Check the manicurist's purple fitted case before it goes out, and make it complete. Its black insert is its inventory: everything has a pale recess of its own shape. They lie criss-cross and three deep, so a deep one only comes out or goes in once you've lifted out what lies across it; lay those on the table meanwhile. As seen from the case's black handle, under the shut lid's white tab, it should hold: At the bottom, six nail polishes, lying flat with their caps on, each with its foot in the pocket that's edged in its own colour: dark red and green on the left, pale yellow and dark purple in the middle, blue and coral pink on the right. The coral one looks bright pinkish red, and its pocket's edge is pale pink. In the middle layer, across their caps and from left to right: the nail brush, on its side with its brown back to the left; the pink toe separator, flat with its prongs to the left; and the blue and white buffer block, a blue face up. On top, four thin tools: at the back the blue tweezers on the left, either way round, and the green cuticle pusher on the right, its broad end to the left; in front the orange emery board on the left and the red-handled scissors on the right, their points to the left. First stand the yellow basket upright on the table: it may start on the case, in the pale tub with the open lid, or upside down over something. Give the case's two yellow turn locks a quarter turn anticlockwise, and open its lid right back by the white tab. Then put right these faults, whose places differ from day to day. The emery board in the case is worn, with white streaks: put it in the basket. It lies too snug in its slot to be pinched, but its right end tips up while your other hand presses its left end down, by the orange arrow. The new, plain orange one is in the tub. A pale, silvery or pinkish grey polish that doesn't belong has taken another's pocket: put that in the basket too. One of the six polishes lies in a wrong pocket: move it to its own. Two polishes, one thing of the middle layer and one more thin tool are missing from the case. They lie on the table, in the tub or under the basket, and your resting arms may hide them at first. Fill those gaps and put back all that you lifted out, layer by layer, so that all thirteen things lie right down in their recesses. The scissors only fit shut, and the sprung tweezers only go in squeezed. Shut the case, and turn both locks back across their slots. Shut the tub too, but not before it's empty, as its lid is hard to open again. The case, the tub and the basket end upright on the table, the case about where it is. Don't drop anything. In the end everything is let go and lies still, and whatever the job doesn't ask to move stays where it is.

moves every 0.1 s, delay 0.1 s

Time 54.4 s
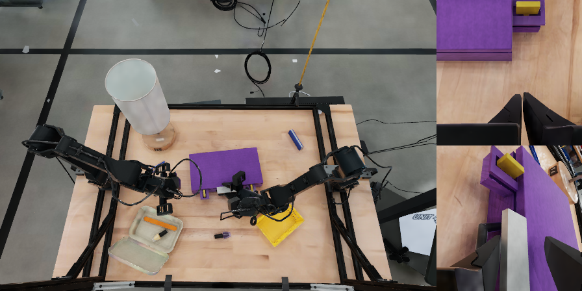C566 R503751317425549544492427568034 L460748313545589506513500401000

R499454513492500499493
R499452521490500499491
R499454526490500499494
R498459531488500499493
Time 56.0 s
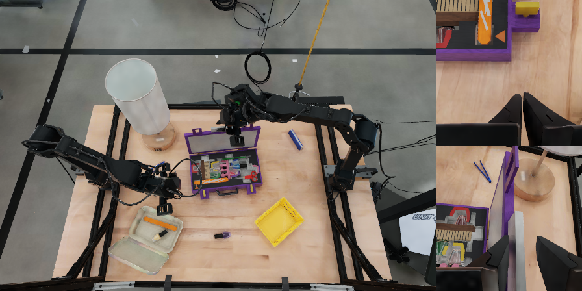C566 R497715367429571504489484598023 L460748313545589506513500401000

R496509531490500499500
R495512533490500499500
R496513531490500498500
R496515527490500498506
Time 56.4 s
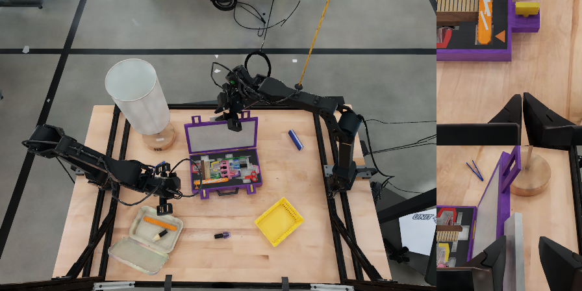C566 R496720380430572494490498599025 L460748313545589506513500401000

R497516524491499499506
R497515521491499499500
R498513518493500499500
R498507510496500499500
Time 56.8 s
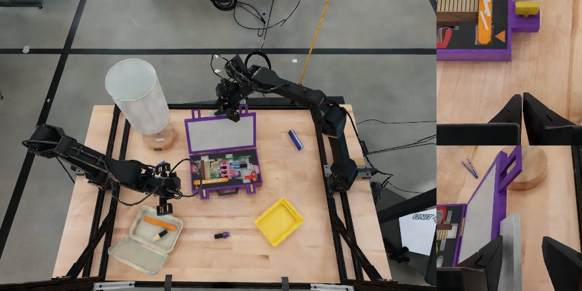C566 R495725388431571485489511599030 L460748313545589506513500401000

R499507507497500500500
R499508507497500499500
R499509507497500499500
R500507506
